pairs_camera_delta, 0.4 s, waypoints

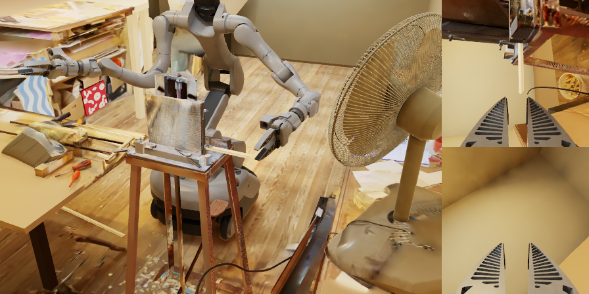R -810 -324 1727, -59 17 -79, -70 39 60, 49. L 134 20 1501, -61 55 -58, 10 77 62, 38. Base. Camera 825, 0 -89 -46

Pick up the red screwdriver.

R: position x=+0 y=+0 z=+0 rotation rx=-0.1 ry=+0.0 rz=+0.0 grip=+1 | L: position x=+7 y=-40 z=-13 rotation rx=+0.1 ry=+0.5 rz=+0.1 grip=+6 | base forward=+0 left=+0 turn_left=+0.0
